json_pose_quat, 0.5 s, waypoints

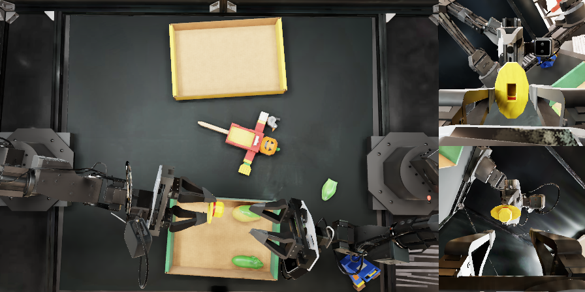R -94 -67 219, 20 97 13, -59 2 81, 53. L -72 24 215, -19 -97 -16, -78 25 -58, 37. Camera 1 3 847, 7 0 -100, 1 -100 0
{"right": {"position": [-0.094, -0.067, 0.219], "rotation": [0.300, -0.133, 0.647, 0.688], "gripper": 0.053}, "left": {"position": [-0.072, 0.024, 0.215], "rotation": [0.347, 0.280, -0.709, 0.546], "gripper": 0.037}}

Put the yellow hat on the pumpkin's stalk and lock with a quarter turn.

{"right": {"rotation": [0.300, -0.134, 0.647, 0.688], "gripper": 0.052}, "left": {"position": [-0.078, 0.019, 0.226], "rotation": [0.361, 0.277, -0.698, 0.553], "gripper": 0.026}}
